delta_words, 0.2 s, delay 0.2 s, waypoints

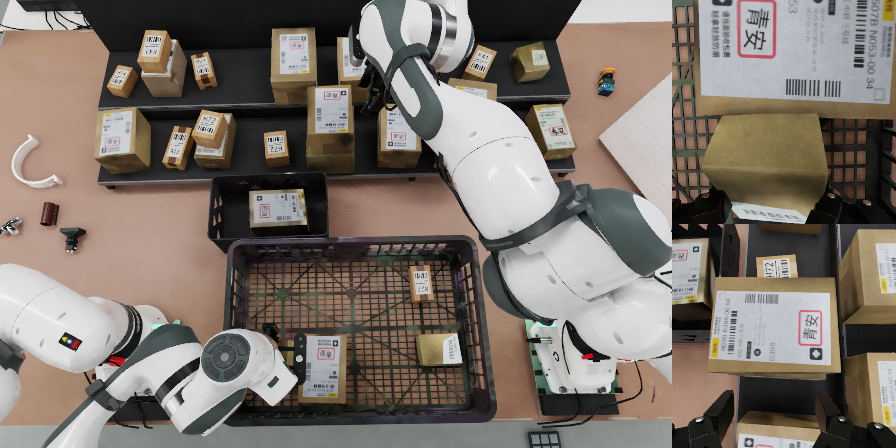R 60 768 590, -34 94 -2, -4 0 100, 71. L -143 963 28, 7 100 2, 0 2 -100, 61. Camera 1040, -1 94 34, 100 1 0

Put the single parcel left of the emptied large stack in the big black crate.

R right 0 tipaway 0 open 1 L left 17 down 20 near 2 tipnear 1 ccw 1 tipleft 4 close 39
